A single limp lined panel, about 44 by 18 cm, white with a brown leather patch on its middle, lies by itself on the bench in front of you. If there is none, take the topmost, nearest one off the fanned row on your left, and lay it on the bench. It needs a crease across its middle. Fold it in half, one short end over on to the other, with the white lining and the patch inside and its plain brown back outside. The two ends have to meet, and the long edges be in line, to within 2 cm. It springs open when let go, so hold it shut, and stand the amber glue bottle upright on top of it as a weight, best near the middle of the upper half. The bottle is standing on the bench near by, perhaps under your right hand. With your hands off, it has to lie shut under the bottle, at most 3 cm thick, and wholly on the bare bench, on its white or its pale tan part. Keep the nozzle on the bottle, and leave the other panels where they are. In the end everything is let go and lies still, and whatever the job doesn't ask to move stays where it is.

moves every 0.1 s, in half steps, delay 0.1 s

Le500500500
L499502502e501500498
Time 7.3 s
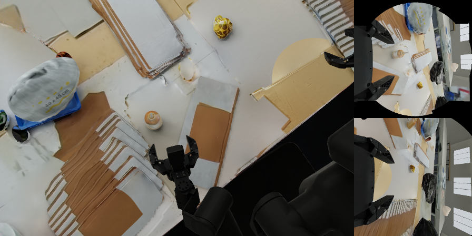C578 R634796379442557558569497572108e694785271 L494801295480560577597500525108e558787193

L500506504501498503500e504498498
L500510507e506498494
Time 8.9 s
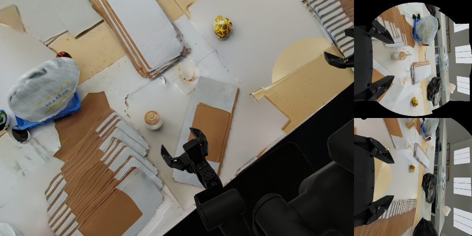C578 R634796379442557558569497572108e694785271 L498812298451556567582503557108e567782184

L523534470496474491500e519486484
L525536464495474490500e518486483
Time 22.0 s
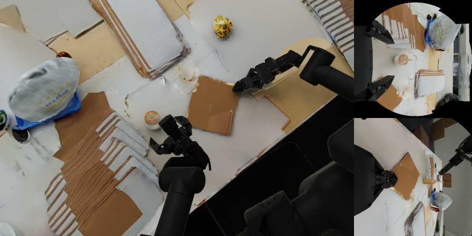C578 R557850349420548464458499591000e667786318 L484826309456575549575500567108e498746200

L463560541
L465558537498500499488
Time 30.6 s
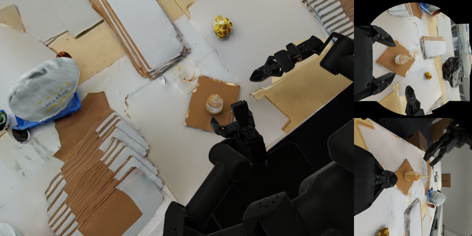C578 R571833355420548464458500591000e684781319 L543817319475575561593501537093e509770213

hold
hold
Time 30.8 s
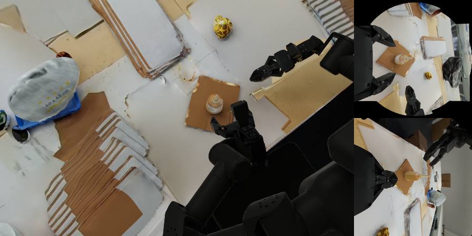C578 R571833355420548464458500591000e684781319 L543817319475575561593501537093e509770213

hold
hold
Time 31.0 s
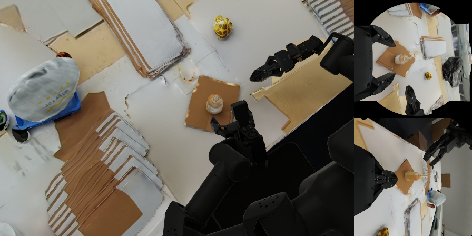C578 R571833355420548464458500591000e684781319 L543817319475575561593501537093e509770213

done
